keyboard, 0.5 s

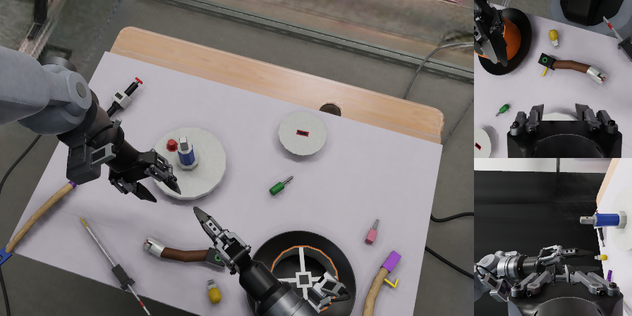R -63 784 233, -66 1 75, 2 100 0, 16. L -130 856 289, 42 89 -17, -91 39 -16, 52. Camera 983, 0 92 39, 100 0 0

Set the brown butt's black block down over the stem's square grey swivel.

L> a7 f33 s34 k14 q32 j2
